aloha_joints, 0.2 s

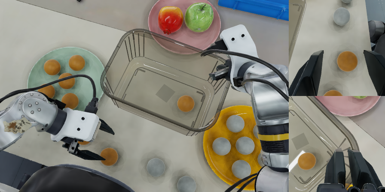R joints -72 -44 36 17 36 72 35, 397 -102 119, 44 40 -80, 67 -74 0, 7. L joints -2 59 -4 -44 -26 38 -64, 166 75 86, 2 -77 -64, -100 -4 1, 51. Camera 68 -43 695, 35 12 -93, 33 -94 0
[-0.032, 1.030, -0.076, -0.763, -0.446, 0.667, -1.120, 0.62, -1.252, -0.760, 0.623, 0.293, 0.634, 1.258, 0.605, 0.08]

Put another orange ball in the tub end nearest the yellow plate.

[0.030, 1.023, -0.097, -0.736, -0.402, 0.604, -1.114, 0.64, -1.252, -0.760, 0.623, 0.293, 0.634, 1.258, 0.605, 0.00]
